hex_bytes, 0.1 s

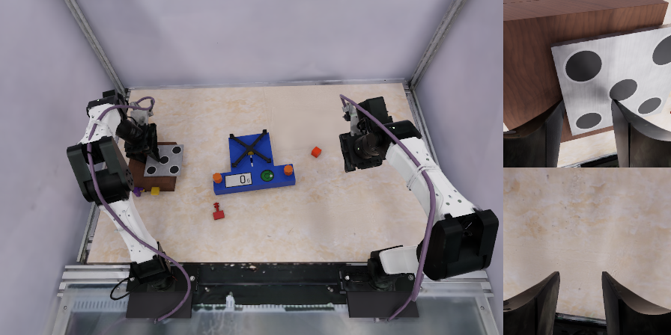R 261 797 449, -7 92 39, 98 0 19, 40. L -371 883 543, 25 96 14, 97 -25 -3, 47. Camera 967, -4 87 49, 100 4 0

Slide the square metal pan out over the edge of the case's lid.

8008008008008008008C180A7EA7DB800800800790
